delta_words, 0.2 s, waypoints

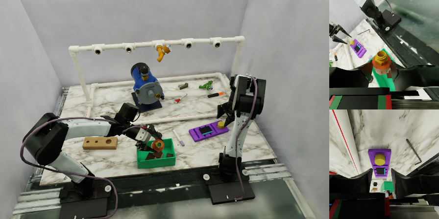R 314 810 756, 0 100 -2, 36 -1 -93, 56. L -32 747 544, 89 36 -27, -41 37 -83, 52. Camera 886, 0 70 72, 100 0 0

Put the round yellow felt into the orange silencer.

R left 2 down 17 away 2 tipaway 1 L right 0 tipaway 0 close 41
